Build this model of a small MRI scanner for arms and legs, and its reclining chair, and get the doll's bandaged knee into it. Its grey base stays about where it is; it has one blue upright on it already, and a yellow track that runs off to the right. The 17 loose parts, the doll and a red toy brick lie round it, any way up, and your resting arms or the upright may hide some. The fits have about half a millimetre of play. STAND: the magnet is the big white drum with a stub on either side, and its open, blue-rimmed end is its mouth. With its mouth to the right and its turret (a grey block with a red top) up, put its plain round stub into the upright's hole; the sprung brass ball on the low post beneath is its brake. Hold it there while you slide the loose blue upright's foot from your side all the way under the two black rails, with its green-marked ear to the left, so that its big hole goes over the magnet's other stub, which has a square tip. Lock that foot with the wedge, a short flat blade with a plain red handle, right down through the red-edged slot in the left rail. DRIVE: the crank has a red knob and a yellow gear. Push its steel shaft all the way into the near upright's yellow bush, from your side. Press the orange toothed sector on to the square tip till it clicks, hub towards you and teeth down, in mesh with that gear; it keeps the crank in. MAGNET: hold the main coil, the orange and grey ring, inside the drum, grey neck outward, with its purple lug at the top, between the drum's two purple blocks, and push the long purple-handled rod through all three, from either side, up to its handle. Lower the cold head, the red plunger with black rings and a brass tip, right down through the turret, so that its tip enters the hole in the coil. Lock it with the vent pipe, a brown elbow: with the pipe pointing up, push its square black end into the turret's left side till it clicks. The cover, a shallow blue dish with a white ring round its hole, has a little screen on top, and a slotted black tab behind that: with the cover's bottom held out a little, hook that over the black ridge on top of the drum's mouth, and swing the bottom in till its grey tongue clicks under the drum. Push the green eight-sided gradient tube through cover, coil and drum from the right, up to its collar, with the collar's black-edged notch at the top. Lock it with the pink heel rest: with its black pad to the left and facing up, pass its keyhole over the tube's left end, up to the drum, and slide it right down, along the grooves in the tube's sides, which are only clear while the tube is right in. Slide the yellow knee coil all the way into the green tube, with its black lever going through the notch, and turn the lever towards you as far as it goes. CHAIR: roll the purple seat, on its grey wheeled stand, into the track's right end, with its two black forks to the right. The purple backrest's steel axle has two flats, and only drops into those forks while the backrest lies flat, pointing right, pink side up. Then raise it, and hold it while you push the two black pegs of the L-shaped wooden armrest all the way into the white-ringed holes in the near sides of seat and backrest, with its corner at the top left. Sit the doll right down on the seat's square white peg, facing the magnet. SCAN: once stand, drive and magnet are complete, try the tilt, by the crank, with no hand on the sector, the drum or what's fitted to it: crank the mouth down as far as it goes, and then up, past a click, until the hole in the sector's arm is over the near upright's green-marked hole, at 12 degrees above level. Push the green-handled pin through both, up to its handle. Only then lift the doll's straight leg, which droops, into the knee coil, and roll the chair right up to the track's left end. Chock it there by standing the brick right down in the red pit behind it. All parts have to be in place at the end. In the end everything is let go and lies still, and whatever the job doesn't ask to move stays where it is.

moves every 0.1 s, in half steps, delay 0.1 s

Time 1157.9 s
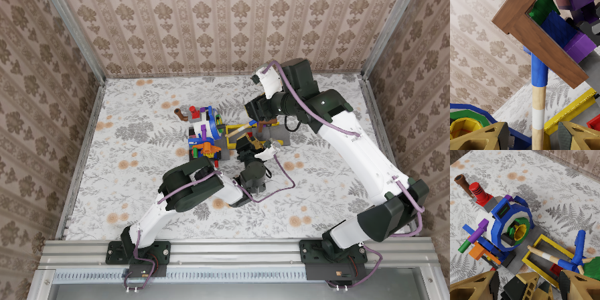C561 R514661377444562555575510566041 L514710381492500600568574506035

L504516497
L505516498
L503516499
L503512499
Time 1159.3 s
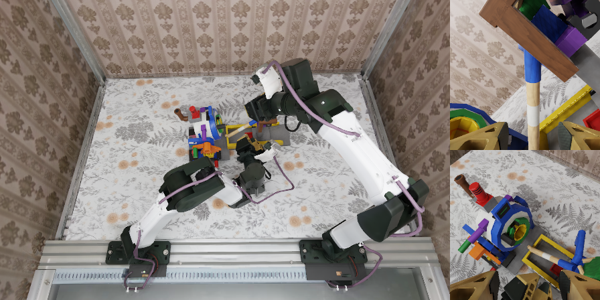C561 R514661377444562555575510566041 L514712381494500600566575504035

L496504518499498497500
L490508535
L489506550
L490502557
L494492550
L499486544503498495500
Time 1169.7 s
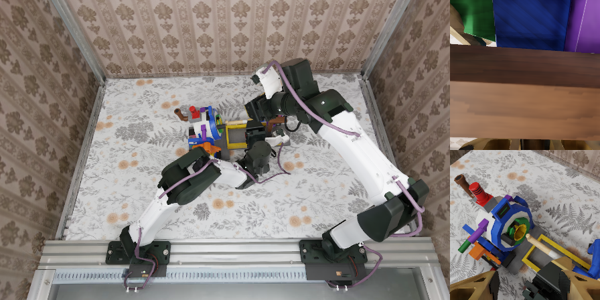C561 R514661377444562555575510566041 L518706395492501600508600500013

L497498492498496510500
L497498492499496511500
L497500492499496506500
L497500492
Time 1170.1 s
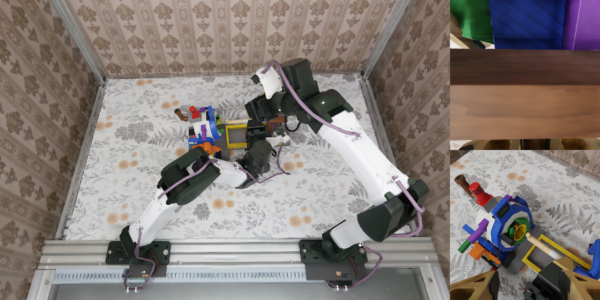C561 R514661377444562555575510566041 L518705395492502600503600499013

L497502492
L497502492
L494502493
L494502493
L496502494
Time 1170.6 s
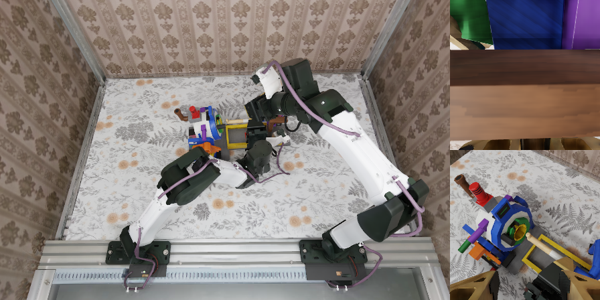C561 R514661377444562555575510566041 L518705395492502600502600499013

L496502494
L498502495
L500502496
L500502496
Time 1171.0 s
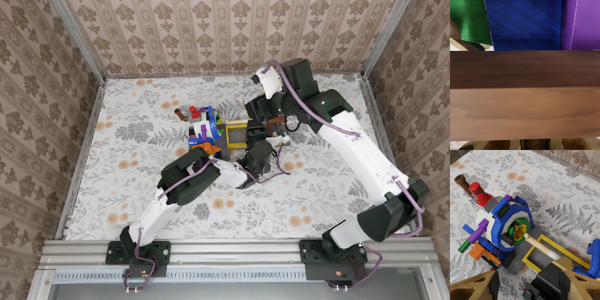C561 R514661377444562555575510566041 L518705395490502600502600499013

L500502496
L501504498
L501504498
hold
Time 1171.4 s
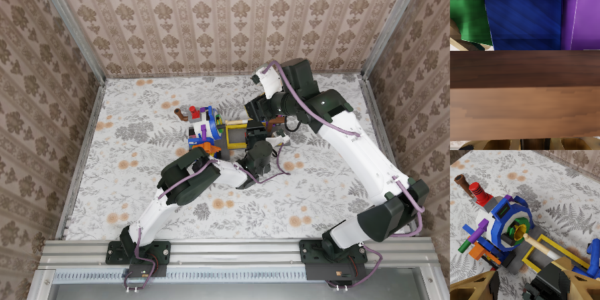C561 R514661377444562555575510566041 L517705395490502599502600498013

hold
hold
hold
hold
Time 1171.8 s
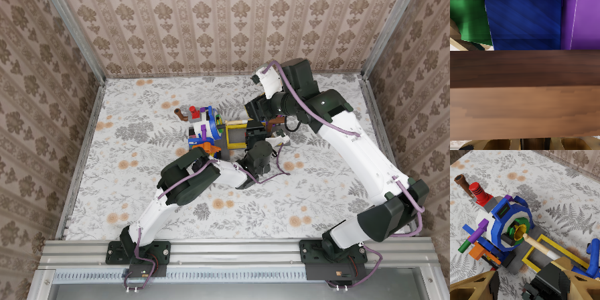C561 R514661377444562555575510566041 L517705394490502599502600498013

hold
L495502502
L487500505
L482500505501500498500
L480500506
L477502507500498496500
L472502509501496494500
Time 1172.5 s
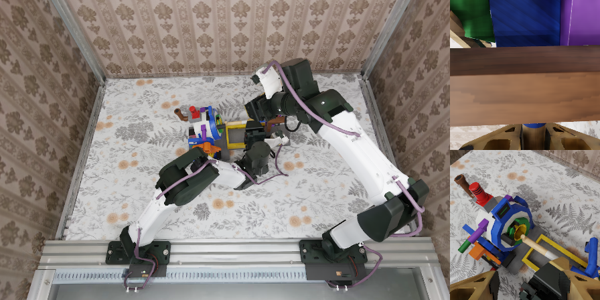C561 R514661377444562555575510566041 L517705394492502600502600498013

L469502510501496494500
L464502510501494494500
L460502510501490494500
L455504510501488494500
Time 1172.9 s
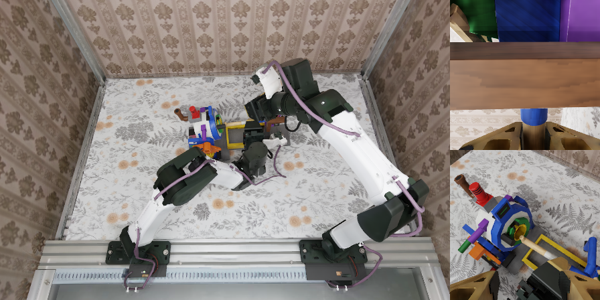C561 R514661377444562555575510566041 L516705394497502600503600498013

L455502510500486496500
L455502510500484496500
L455502510500482496500
L455502510500480496500
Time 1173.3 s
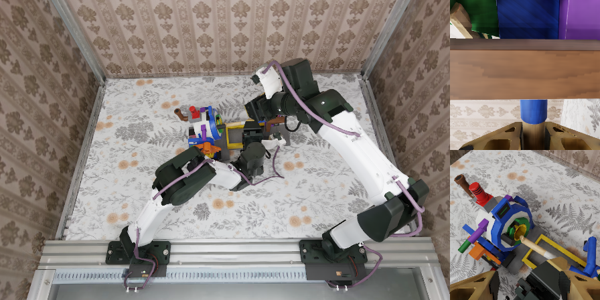C561 R514661377444562555575510566041 L516705393500502600504600498013

L455502510499480497500
L455502510501480498500
L455502510501480498500
L455502510501480498500
L455502510501480498500
L455502510499480497500
L457502511499480497500
L457502511501480498500
L455502510501480498500
L500500500500500500500
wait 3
L494500504500496500500
L493500506
L492500507500494500500
L491502509499492502500
L489502510499490502500
L488502512499488502500
L488502512501488503500
L487502514501486503500
L486504515501484503500
L485504517499482502500
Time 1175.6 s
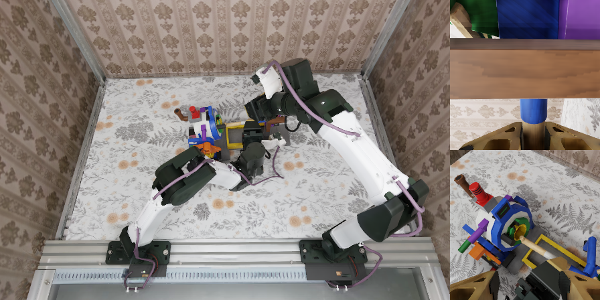C561 R514661377444562555575510566041 L516705393499502600503600498013

L485504517500484500500
L485504517500484500500
L485506517501486498500
L485506517501486498500
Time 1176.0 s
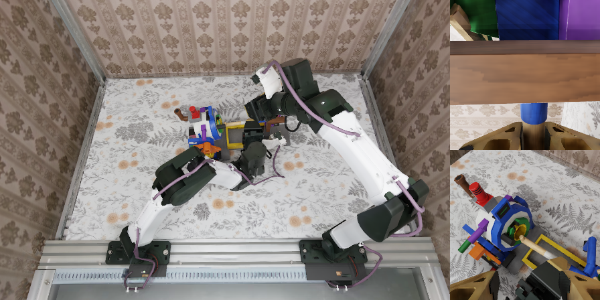C561 R514661377444562555575510566041 L516705393498502600502600498013

L486506515501488498500
L486506515501490498500
L490504511501492498500
L489504508
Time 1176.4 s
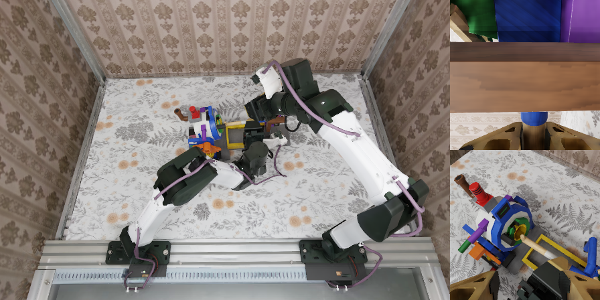C561 R514661377444562555575510566041 L516705394495502600503600498013

L492504507
L493504506
L495504506
L495502506
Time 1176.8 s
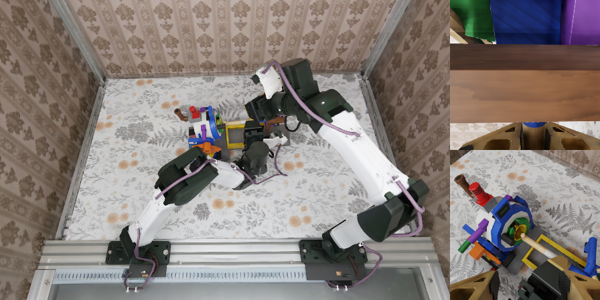C561 R514661377444562555575510566041 L516705394493502600504600498013

L496502505
L496502505
L496502503
hold
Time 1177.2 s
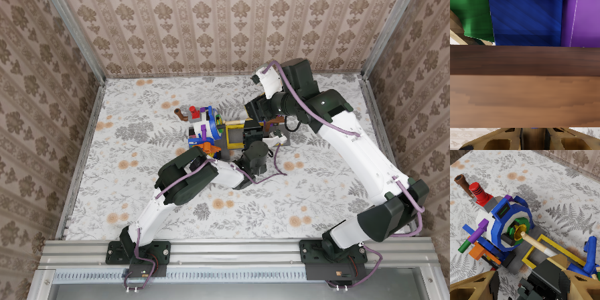C561 R514661377444562555575510566041 L515705395492502600504600499013

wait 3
L498504499
L494504499
L489504499
L487504500
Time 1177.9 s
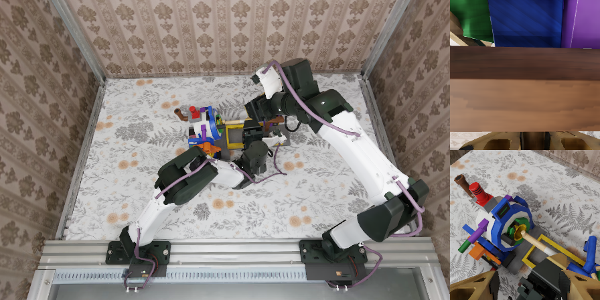C561 R514661377444562555575510566041 L515705395492501600504600499013

L484504501500502500500
L482504500
L479504501
L478504500497500501500
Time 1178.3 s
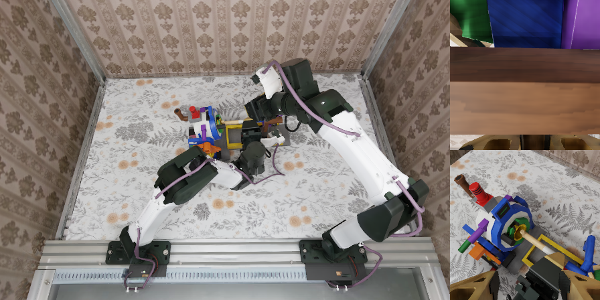C561 R514661377444562555575510566041 L514706395493500600506600500013

L480504500
L480504500
L480502500496496505500
L480502500496496505500
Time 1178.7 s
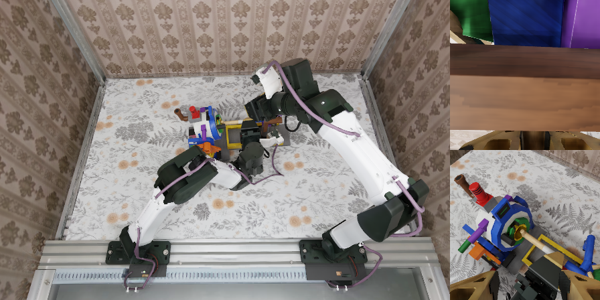C561 R514661377444562555575510566041 L514706395494500600507600501013

L480502500496496505500
L480502500496496505500
L482500500496496505500
L483500499496496505500
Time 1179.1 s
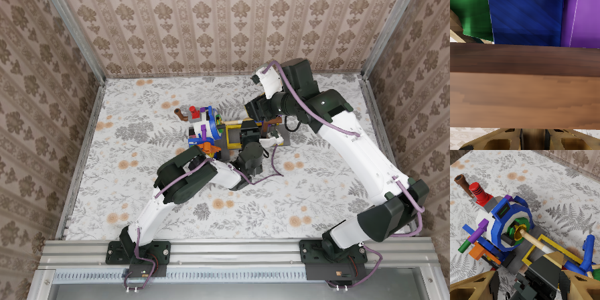C561 R514661377444562555575510566041 L514706395495500600508600501013

L483500499496494505500
L483500499496494505500
L485500499496494503500
L487502500496494503500
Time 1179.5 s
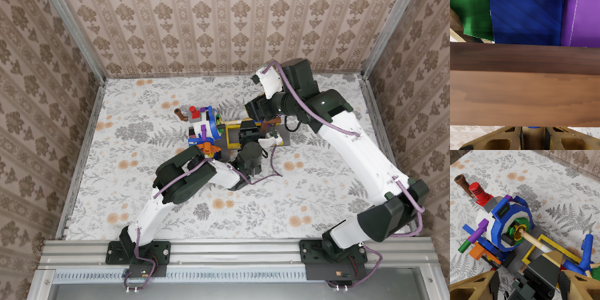C561 R514661377444562555575510566041 L513706395495500600507600500013

L493500501
L495500502
L495502502
L496502500
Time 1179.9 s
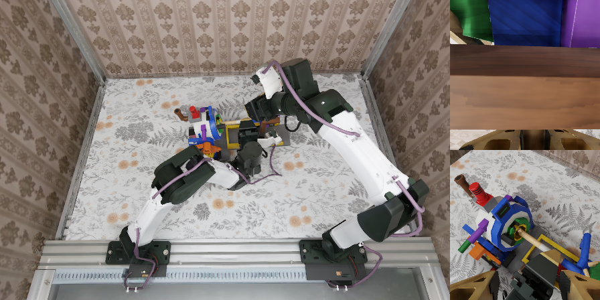C561 R514661377444562555575510566041 L512706395494501600507600499013

L497502501
hold
hold
hold
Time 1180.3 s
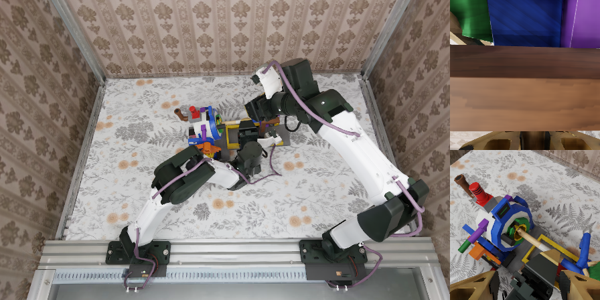C561 R514661377444562555575510566041 L512706395494501600507600499013

hold
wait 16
L495502502
L490502502
L484504501501500498500
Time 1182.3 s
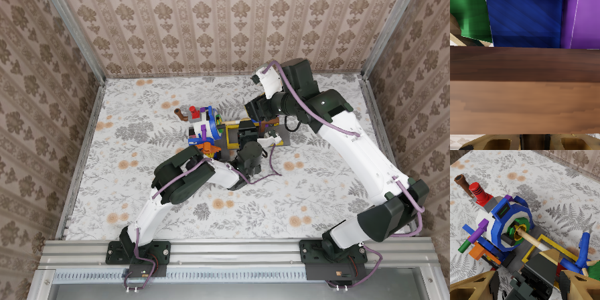C561 R514661377444562555575510566041 L511706395493502600507600499013

L479504501
L475504501502500496500
L475506501503502495500
L478504500503500495500
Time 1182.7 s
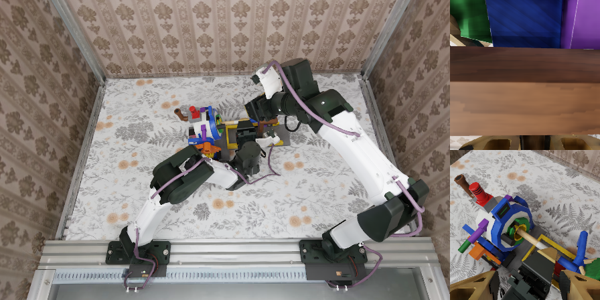C561 R514661377444562555575510566041 L510706394494502600507600499013

L479504501
L488504501
L490504502
L490504502
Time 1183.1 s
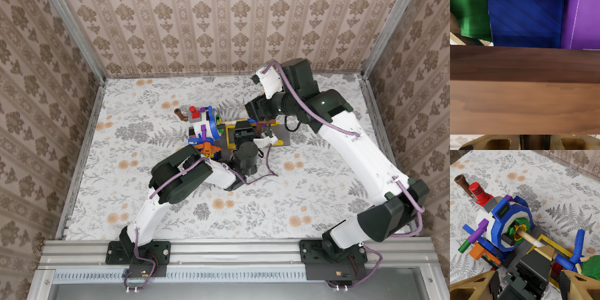C561 R514661377444562555575510566041 L509706394493502600508600499013

L490504502
L490502502
L490504502
L490504502
L490504502
L490504502
L490504502
L490504502
L486504502
L481504502503500495500
L476506504501500494500
L471506504502500492500
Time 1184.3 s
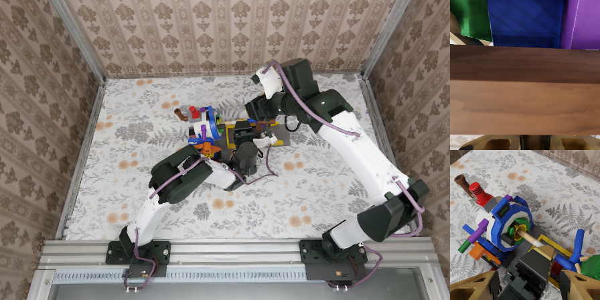C561 R514661377444562555575510566041 L508706394494502600508600499013

L468506502502498492500
L463506503502496492500
L468504502503496495500
L470504503503494495500
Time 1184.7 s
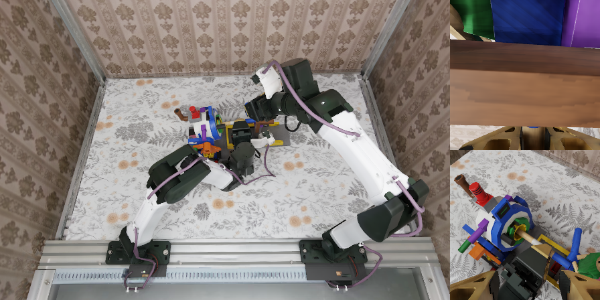C561 R514661377444562555575510566041 L507706394496502600510599499013

L477504502502494496500
L479504503502494496500
L479504503502494496500
L479504503502494496500
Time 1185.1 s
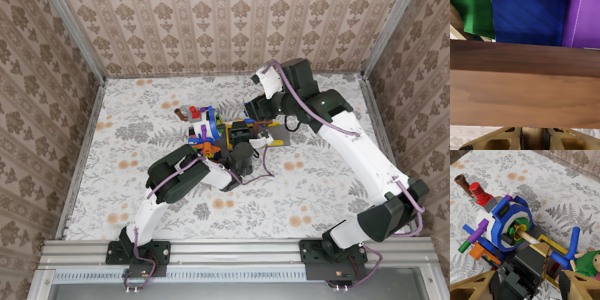C561 R514661377444562555575510566041 L506706394495502600511599499013

L479504503502494496500
L480504504502494496500
L480504504502494496500
L480504504502496496500
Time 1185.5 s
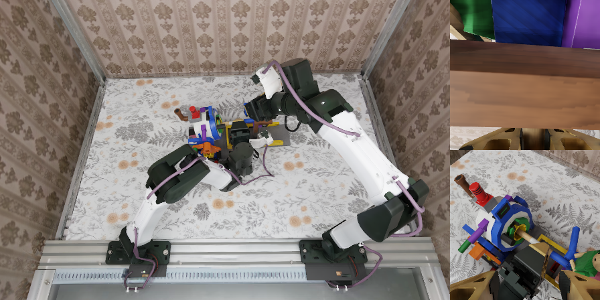C561 R514661377444562555575510566041 L506706394495502600511599499013

L480504504502496496500
L480504504502496496500
L480504504502496496500
L482504505502496496500
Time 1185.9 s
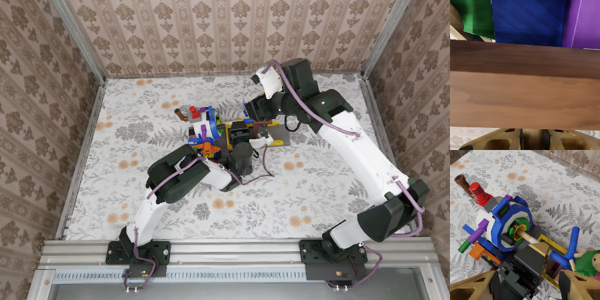C561 R514661377444562555575510566041 L506706394495502600511599499013

L483504503502496496500
L483504503
L483504503
L483504503
L483504503
L483504503
L483504503
L490502502
L496502498501498498500
L496502498501498498522
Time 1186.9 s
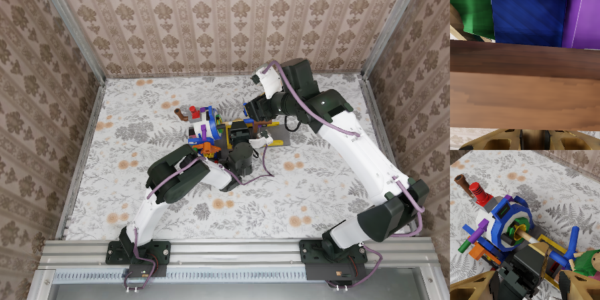C561 R514661377444562555575510566041 L505706394495502600511599499013

L496502500501498498522
L504496497503502495513
L528480491508512488500
L536478489509516486500
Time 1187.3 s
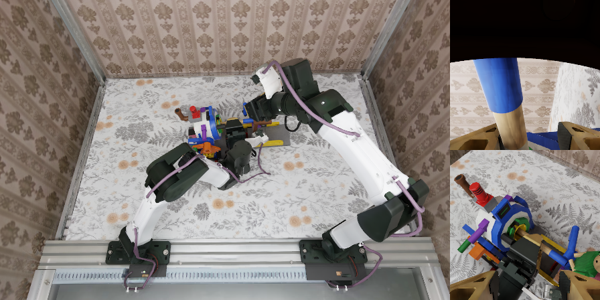C561 R514661377444562555575510566041 L500710396487505599505600496035

L536478489509516486500
L536478475509516486500
L534478465509514486500
L530480455509512486500
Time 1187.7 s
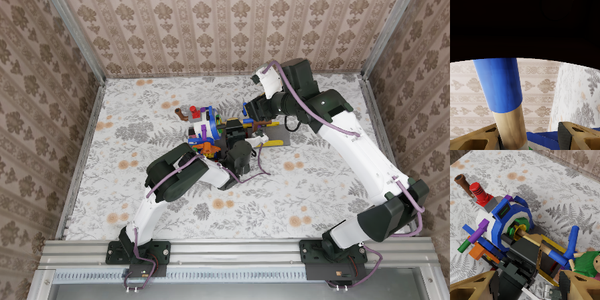C561 R514661377444562555575510566041 L500710395487505599506600496035

L530478450508512488500
L529478454507512490500
L530478456506512492500
L530476459506512492500
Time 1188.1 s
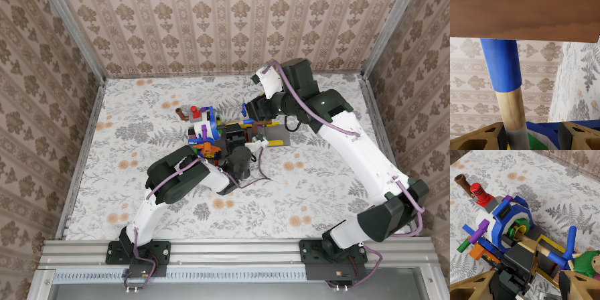C561 R514661377444562555575510566041 L500710391488504599507600497035

L530476459506512492500
L530476461506510492500
L527468466507510490500
L521460475509506486500
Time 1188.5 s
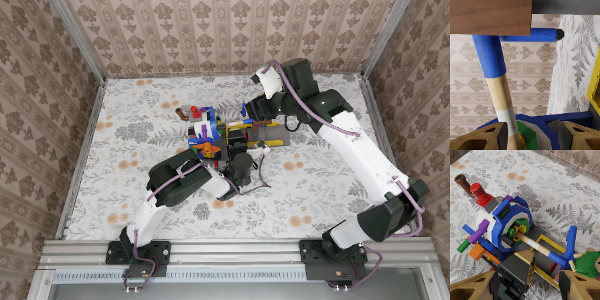C561 R514661377444562555575510566041 L502712386490505599505600495036

L516458481509506486500
L518454484510506485500
L519452489510508483500
L520450490510508483500
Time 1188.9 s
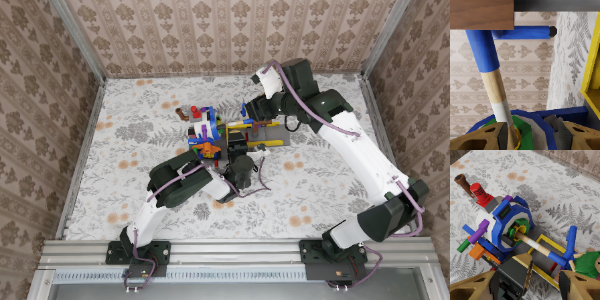C561 R514661377444562555575510566041 L502713385489506599503600494036

L520450490510508483500
L522450491510508483500
L520452492510506483500
L515460496510506485500
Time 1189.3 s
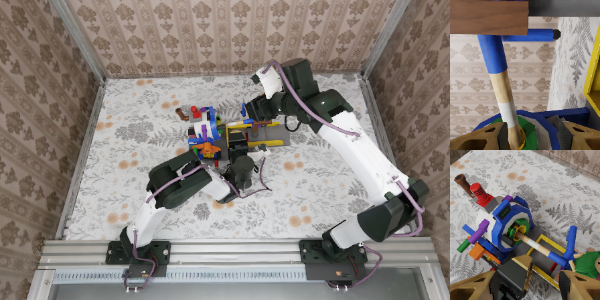C561 R514661377444562555575510566041 L503711384491505599505600495036

L509474500507504490500
L505486503505502494500
L505492503
L504496502
